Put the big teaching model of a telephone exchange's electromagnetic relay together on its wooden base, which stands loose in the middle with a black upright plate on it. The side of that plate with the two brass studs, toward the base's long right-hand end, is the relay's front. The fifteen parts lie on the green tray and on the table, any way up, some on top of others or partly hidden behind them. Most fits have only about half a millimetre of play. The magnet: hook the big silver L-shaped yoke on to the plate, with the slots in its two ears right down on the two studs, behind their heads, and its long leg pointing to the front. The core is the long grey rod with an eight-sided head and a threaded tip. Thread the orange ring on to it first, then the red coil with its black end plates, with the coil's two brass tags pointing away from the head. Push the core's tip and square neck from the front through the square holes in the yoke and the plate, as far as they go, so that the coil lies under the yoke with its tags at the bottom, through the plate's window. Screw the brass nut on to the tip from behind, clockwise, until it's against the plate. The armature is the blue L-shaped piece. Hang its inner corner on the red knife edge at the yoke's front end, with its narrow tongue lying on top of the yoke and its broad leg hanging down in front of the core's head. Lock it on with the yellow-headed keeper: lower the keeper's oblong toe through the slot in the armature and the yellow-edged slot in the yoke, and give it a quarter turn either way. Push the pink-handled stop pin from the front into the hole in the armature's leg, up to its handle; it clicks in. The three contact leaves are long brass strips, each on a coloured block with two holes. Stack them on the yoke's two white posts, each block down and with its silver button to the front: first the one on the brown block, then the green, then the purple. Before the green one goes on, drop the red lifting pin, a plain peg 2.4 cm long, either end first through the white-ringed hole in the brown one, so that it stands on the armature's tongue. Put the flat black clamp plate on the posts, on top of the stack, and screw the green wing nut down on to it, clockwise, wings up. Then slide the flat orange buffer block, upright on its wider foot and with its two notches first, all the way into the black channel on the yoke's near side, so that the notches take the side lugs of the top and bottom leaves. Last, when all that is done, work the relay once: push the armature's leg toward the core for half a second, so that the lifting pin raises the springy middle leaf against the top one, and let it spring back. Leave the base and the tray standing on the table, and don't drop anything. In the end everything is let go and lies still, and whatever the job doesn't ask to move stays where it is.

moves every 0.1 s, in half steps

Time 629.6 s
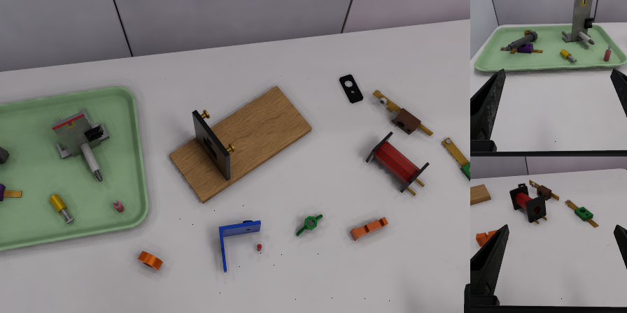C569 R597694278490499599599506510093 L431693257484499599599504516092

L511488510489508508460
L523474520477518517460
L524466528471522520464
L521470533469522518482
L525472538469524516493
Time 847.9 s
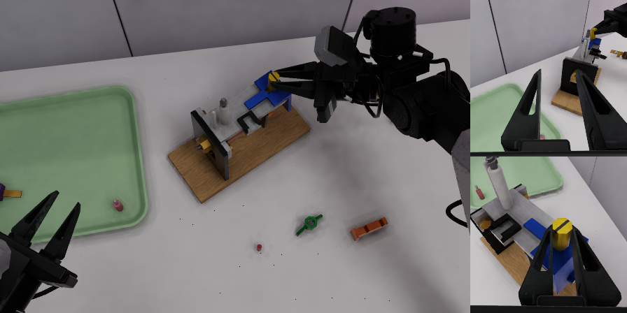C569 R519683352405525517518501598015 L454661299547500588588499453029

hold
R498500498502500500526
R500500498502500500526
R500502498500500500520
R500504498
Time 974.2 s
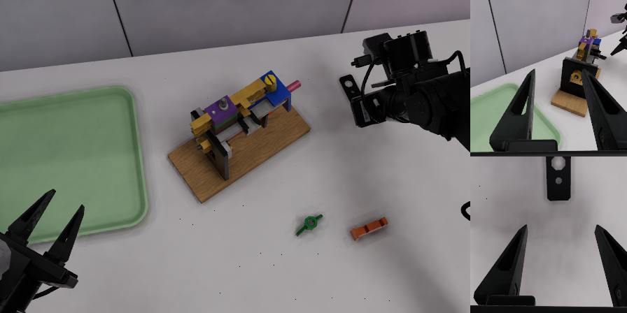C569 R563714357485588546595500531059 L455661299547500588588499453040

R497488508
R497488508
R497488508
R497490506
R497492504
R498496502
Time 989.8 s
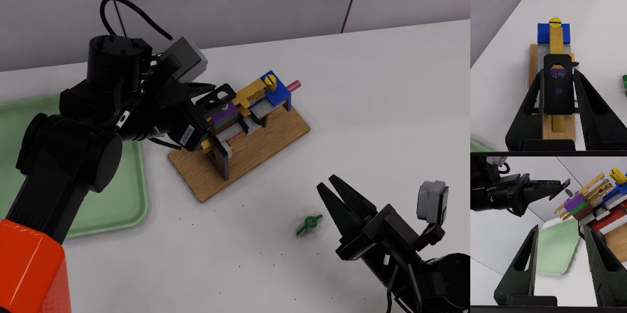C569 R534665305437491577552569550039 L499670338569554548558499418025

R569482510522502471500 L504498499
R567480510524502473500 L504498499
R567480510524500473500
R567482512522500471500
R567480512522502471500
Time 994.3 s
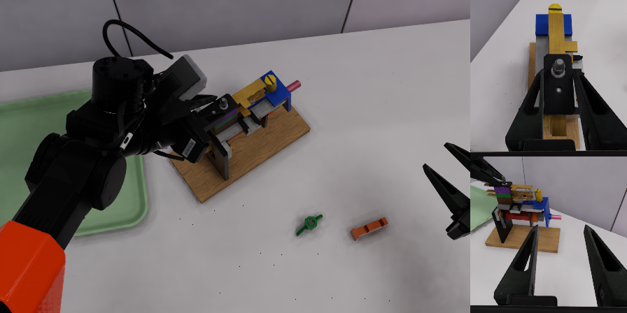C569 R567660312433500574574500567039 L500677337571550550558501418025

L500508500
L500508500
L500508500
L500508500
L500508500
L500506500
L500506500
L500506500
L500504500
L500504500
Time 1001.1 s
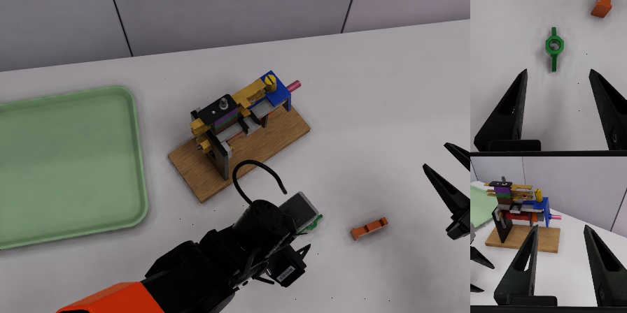C569 R567660312433500574574500567039 L529712299556571543560500420053

L510514512498500498489
L521526521496500497489
L521532523496500497493
L517530521
L513524518
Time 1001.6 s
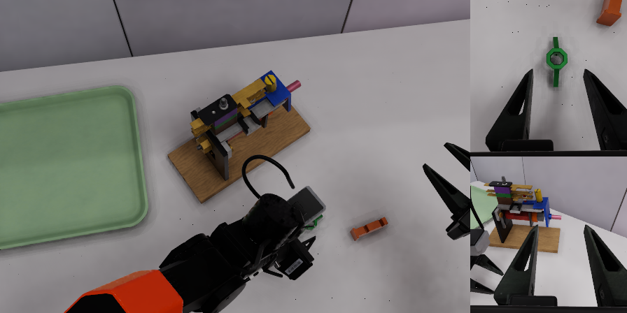C569 R567660312433500574574500567039 L533717302557570542560499420043

L512520516
L508514511
L507512509
L509510509
L511510510
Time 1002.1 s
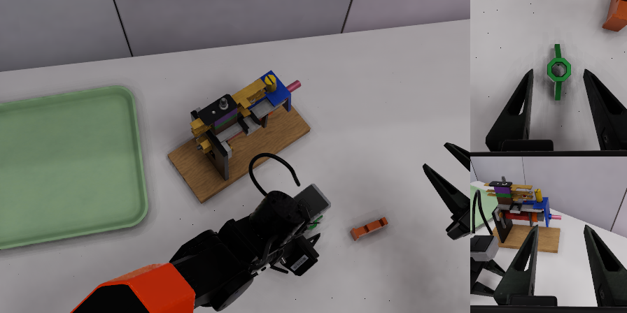C569 R567660312433500574574500567039 L535721304557571542560499420043

L511510508
L507508507
L503502505
hold
L502498502500500498460
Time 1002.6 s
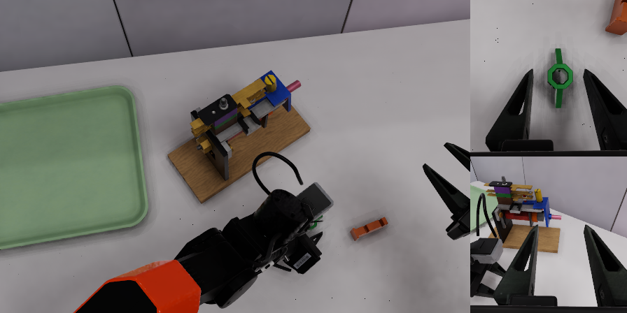C569 R567660312433500574574500567039 L536722305557571542560498420036

L502498502500500500460
L500498502500500500472
L500498502500500500482
L500500502500500500482
L500500500500500500482
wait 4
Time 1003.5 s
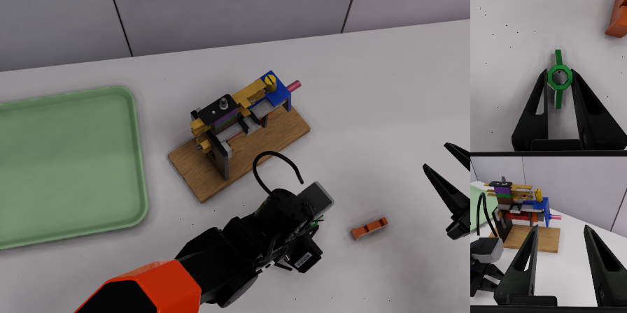C569 R567660312433500574574500567039 L536722305557570542560498420019

R498502500487502506487 L500470500
R496502497474502512487 L498440500502502500490
R496498497478502511493 L502436502
R496496499478502511500 L507428507517508492490
R494500499470502514500 L511426508525514492490
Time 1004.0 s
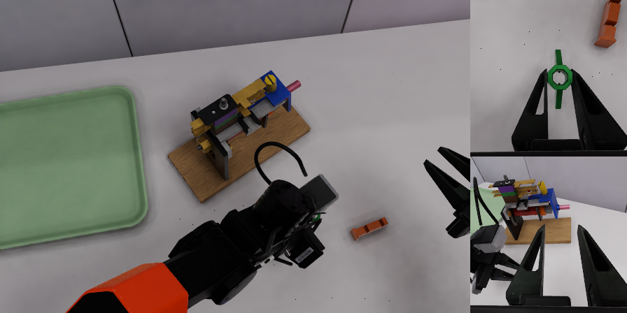C569 R567662312434510574574521564028 L536711306559568544557503418019

R496498499478502509500 L508446503519510493490
R496498499478502509500 L507450505521512493490
R494500499468504513500 L506452511529518492490
R492498499463502515500 L508448511534518491490
R492500499463502517500 L506446513534518491490
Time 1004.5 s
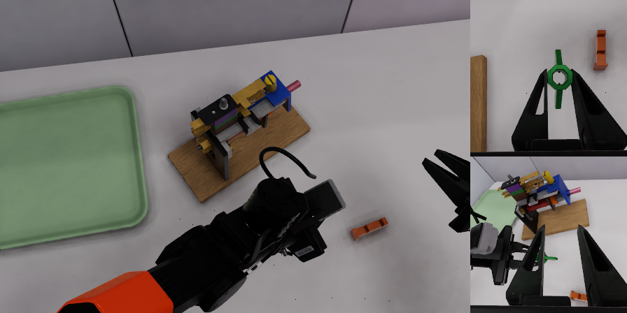C569 R566661311434521572572545553028 L539698308570552549545521413019

R492502501463502517500 L506444511534520491490
R492502501463502515500 L506444513534518491490
R493500503463502515500 L506444513534518491490
R493500503463502517500 L508446513534518491490
R495502503463502517500 L508448515534518491490
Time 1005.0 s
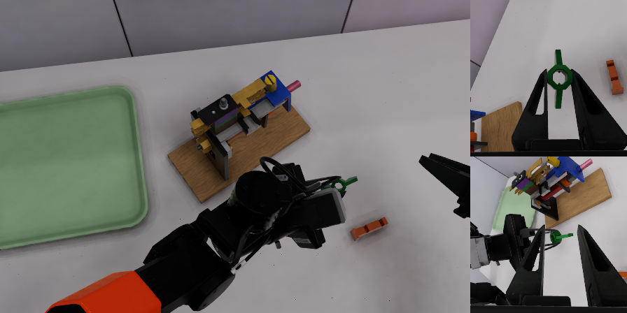C569 R564661311431534564564570532028 L542685311582532547531544416019

R495504503463504515500 L508450515531518493490
R495504503463504515500 L508450515531518493490
R493502503465502515500 L508448517532516491490
R497502506476502509500 L504468513521510493490
R497502506481502507500 L504478511517508496490
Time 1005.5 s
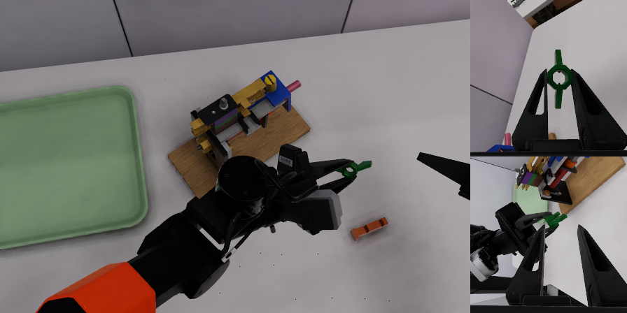C569 R563661311428542556556582510028 L544674313590516541523562425019

R496502501480502509500 L505478509517510496490
R497502504483500508500 L505474509517508494490
R497504504485500506500 L502478510513506496490
R499504504487502504500 L501486506508504497490
R498502502478502509500 L499494506
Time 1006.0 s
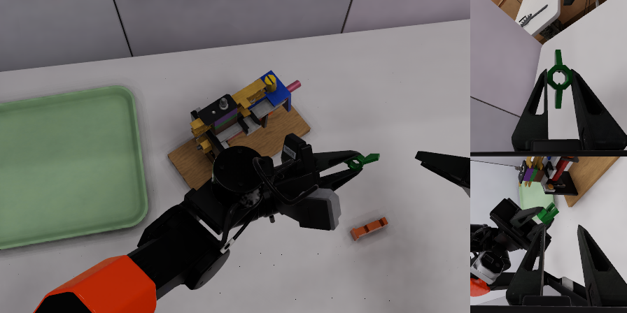C569 R562661310426545551551586498028 L546670314593509537521569430019

R496500501467502515500
R495502503463502515500
R495504505461504515500
R495504507461504516500
R495504505461502516500
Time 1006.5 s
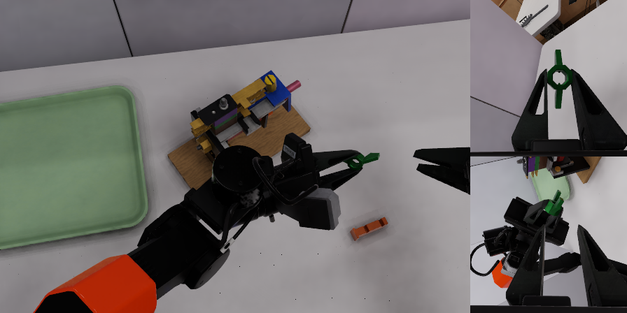C569 R561660310420547538538587469028 L546670315593509537521569431019

R495504505461502515500
R495504507461504515500
R495504507461504516500
R495504507461502516500
R495504507461502516500
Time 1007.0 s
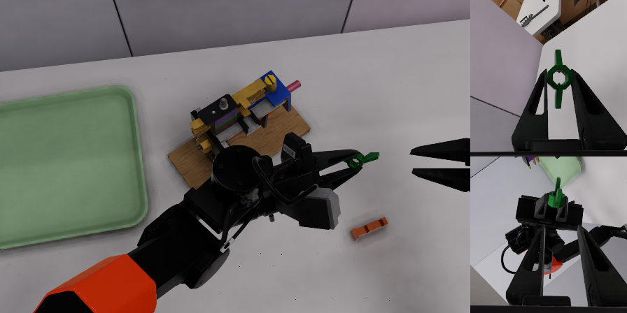C569 R560660310414546524525577441028 L545670315593509537521569431019

R497504508461504516500
R499506506476502509500
R499506506492500501500
hold
hold
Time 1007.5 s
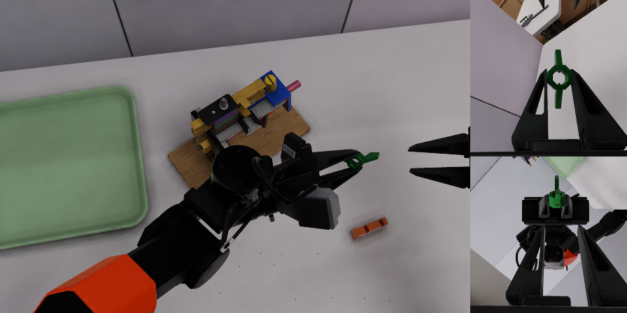C569 R559660311412544519520569431028 L545670315593509537521569431019

hold
hold
R483510508500500500491
R468518511500500502491
R469522506500498502495
R475518502
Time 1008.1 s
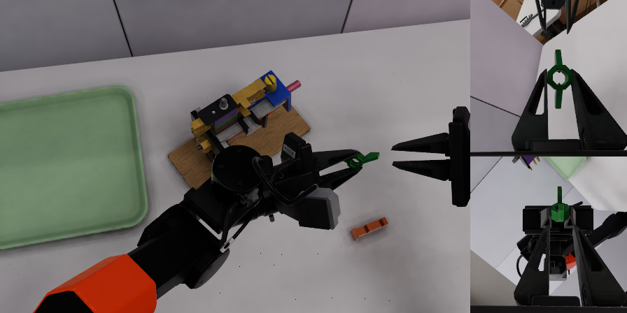C569 R555663313412543519519569430019 L545670315593509537521569431019

R479512503
R482510501
R488508500
R488508500
R488508502
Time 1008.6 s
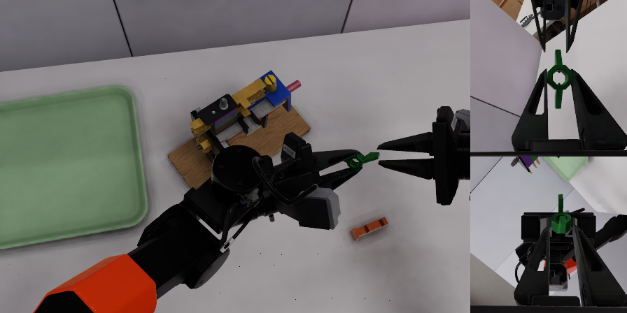C569 R551665314412543519519569431019 L545670315593509537521569431019

R486508500
R488510500
R490508501
R494506501
R498504500
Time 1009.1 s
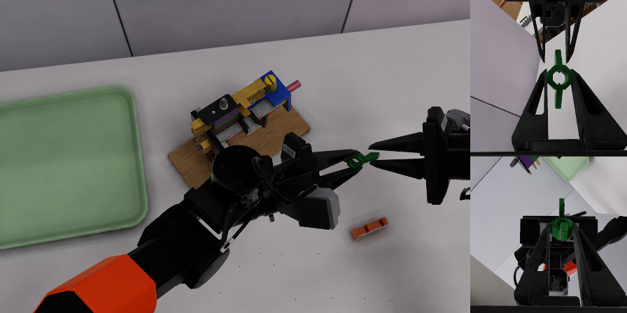C569 R549666315412543519519570431019 L545669315593509537521569431019

R500504498500500500481
R500502498500500500481
R500502498500500500493
hold
hold
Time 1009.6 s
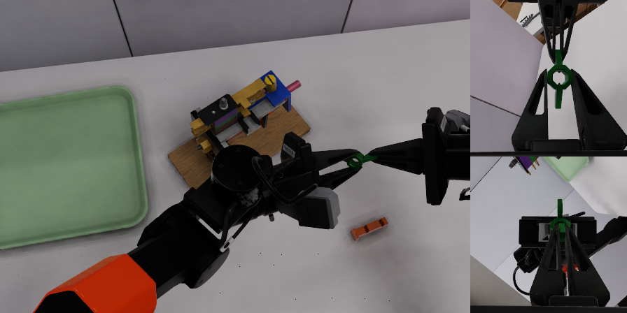C569 R548666315412543519519570431004 L545670315593509537521569431019

hold
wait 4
L500498500500500500516
L500498500500500500516
L500500500500500500513
hold
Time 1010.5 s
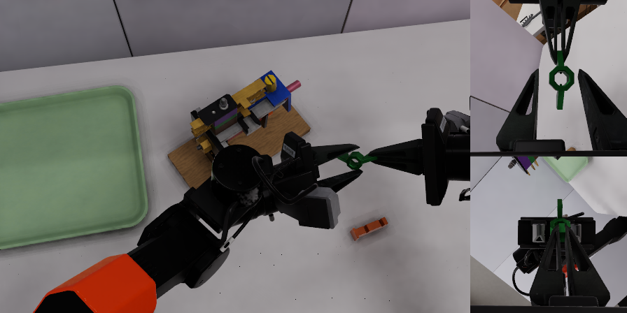C569 R548667315412543519519570431004 L545669315593509537521569431034

hold
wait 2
L475496490
L452492481
L437486476
L433480476
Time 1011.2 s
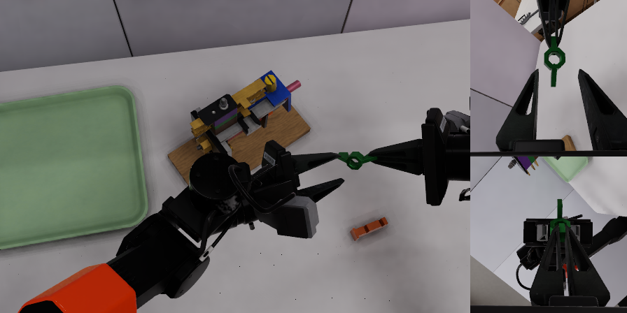C569 R548667315412543519519570431004 L538670311593510536520569430034

R491498505512496500497 L426482481497492493500
R485494508524492500497 L421484488492484487500
R483494508524492500497 L427486491490482486500
R483496508522492501497 L427488489488482486500
R480498509524492502497 L423486489488480484500
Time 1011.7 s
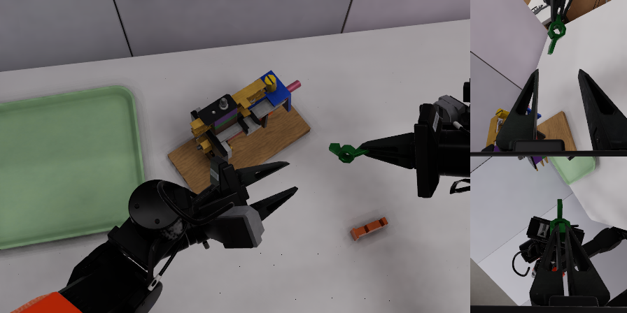C569 R545664317410539522522581446004 L521668308589504546535559427034

R481498507522492501497 L429486489490482486500
R481498507524492502497 L429488487490482486500
R480498509526492502497 L423488489490480484500
R482502510522492501497 L429488489492482487500
R482502510522492499497 L427488489490482486500
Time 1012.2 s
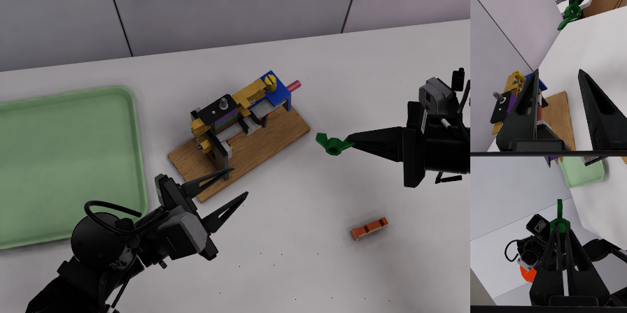C569 R541663319408532524524592468004 L505666306581500558552546428034

R480500511524492500497 L423488489488480484500
R482500510520494501497 L429488489490480486500
R482502510522492501497 L429488487490482486500
R480502509524490502497 L423488487488482486500
R480502509520492501497 L429490487490482488500
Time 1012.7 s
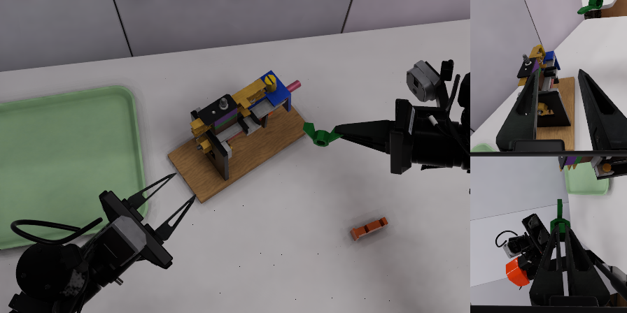C569 R537661321407526524524596490004 L488664304571498570568530433034

R480504509522492501497 L429488486492482487500
R478504509524492502497 L425490485488480484500
R480504509520492501497 L429492487490482486500
R480504509522492501497 L429490487492482489500
R480502511526490502497 L423492487488480486500
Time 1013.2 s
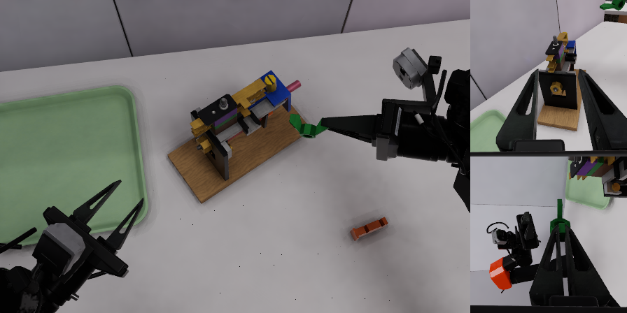C569 R532660323405519524523596514004 L471663301560498580580514441034

R480502509522490501497 L431490488490482486500
R480506511520492501497 L429488487490480488500
R478504511524492502497 L425490487488480486500
R480504509522492501497 L429486487492480487500
R478504511526490500497 L456488494499488494500
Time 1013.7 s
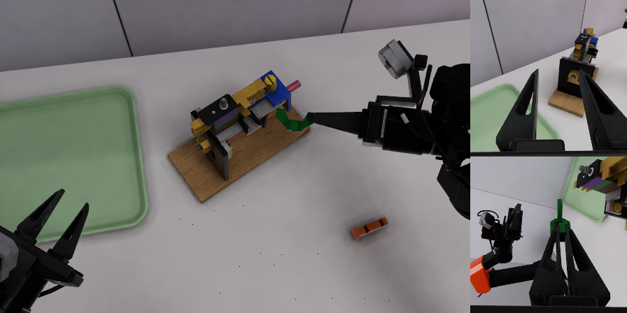C569 R528661325403514521521591535004 L456661299548500588588499452034

R474504514532488501497 L484494498
R471504516534488503497 L496498499
R471510518534488501497
R469512518534488501497
R469510518534488501497
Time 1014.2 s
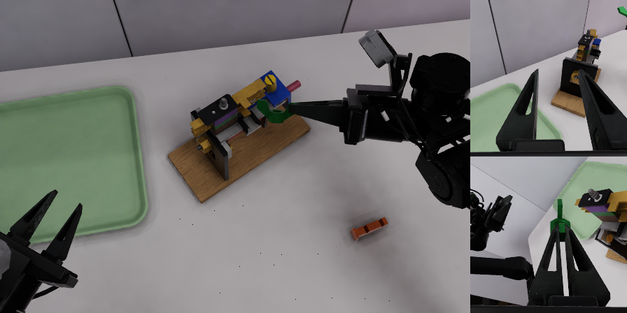C569 R522660329401507515515575565005 L454661299547500588588499453034

R469514518534488501497
R471514520532488501497
R471516518532488501497
R471516518534488501497
R469518518534488501497
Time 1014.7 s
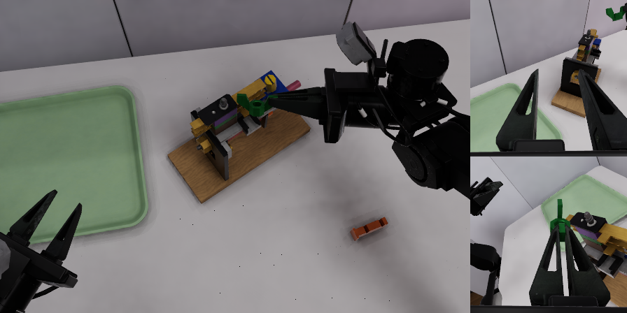C569 R515662332400502507507549587005 L454661299547500588588499453034

R469518520532488501497
R469520520532486501497
R469520520532488501497
R480518513518492501497
R482516510514492500497
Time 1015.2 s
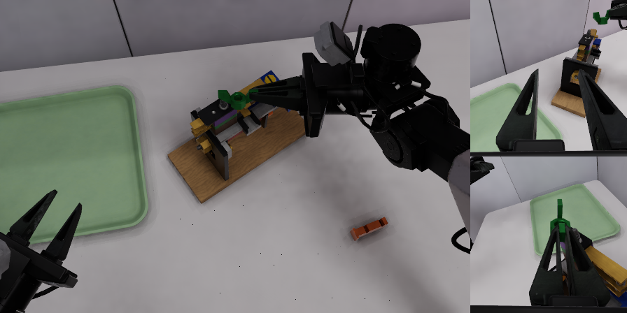C569 R509664336400500499499525597005 L454661299547500588588499453034

R482512510520492501497
R480510509520492501497
R487510506510494499497
R489510506510496501497
R489508506514494502497
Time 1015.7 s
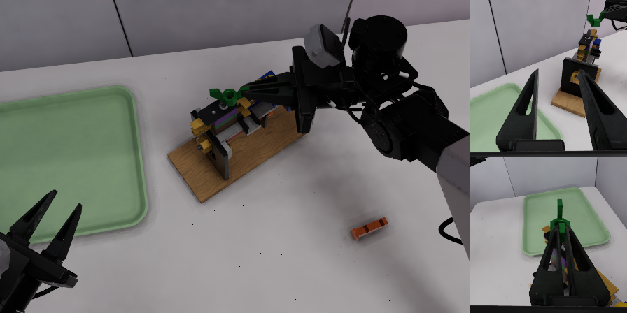C569 R507665338400499494494510599005 L454661299547500588588499453034

R485508506516494500497
R485510508516494500497
R487508506510494499497
R493508503
R496506501
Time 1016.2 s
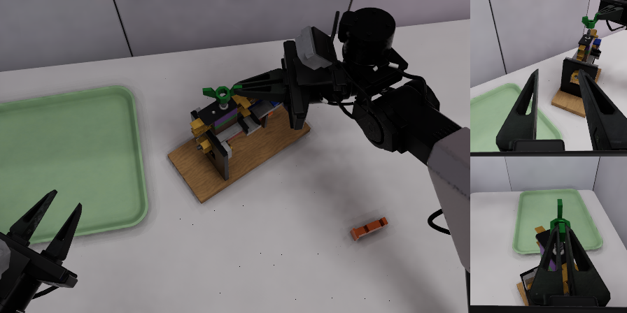C569 R504666339400500491491501600005 L454661299547500588588499453034

hold
hold
hold
hold
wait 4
R506504503500504502497
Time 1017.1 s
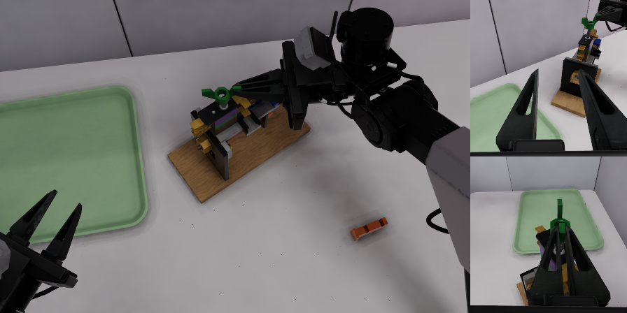C569 R504667339400500491491500600005 L454661299547500588588499453034

R509510505500506502497
R507510505
R503508505
R503506505
R503512505
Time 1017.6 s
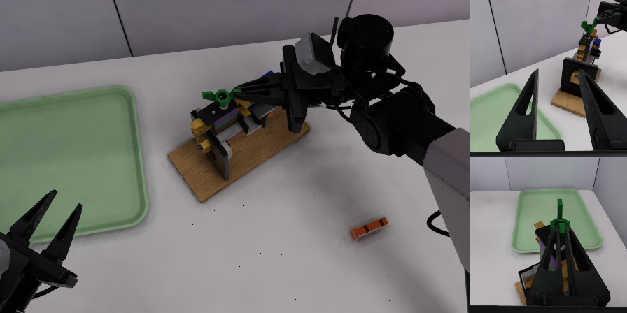C569 R504669339400499491491500600005 L454661299547500588588499453034

R504514503
R504514503
R504514503
R504510503
R504508503
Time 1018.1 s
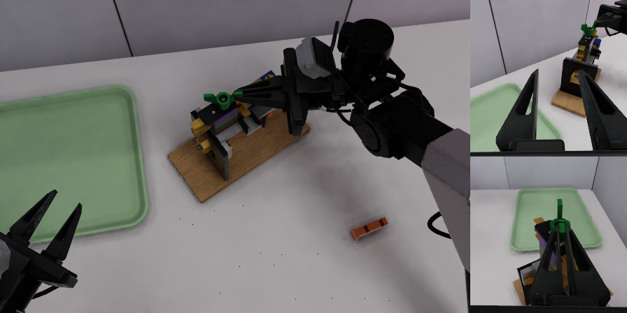C569 R504670339400499492492499600005 L454661299547500588588499453034

R502504502
R502504502
R502504502
R502504502
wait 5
R498498498500516500497
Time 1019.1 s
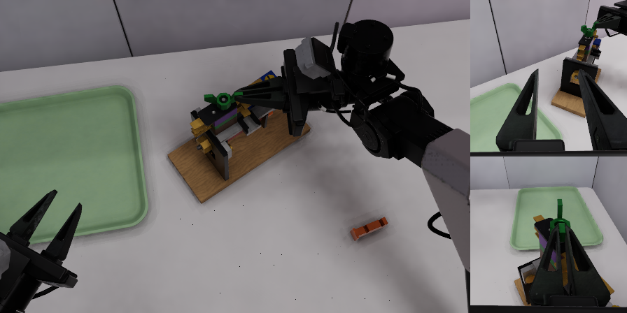C569 R505671339400499494494500600005 L454661299547500588588499453034

R497498493502532500497
R497498492502542500497
R499496492500542500497
R501498492500540500497
R501496492500540500497
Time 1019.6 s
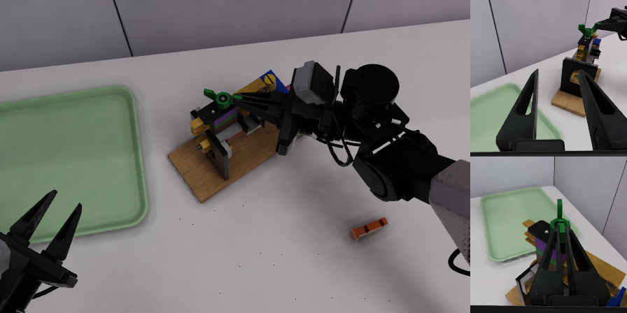C569 R504671338404499527527500596004 L454661299547500588588499453034

R499498492500540500497
R499498492502540500497
R497498492500540500497
R497498492500538500497
R497498492500538498497
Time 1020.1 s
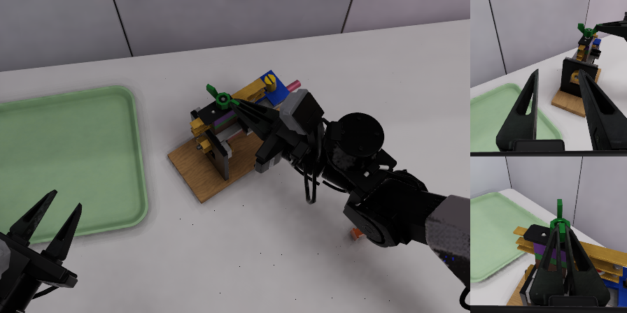C569 R504671336420499559559500580004 L454661299547500588588499453034

R495500493500538500497
R495500495500538500497
R492500497500538500497
R492502497500538500497
R492504497500538500497
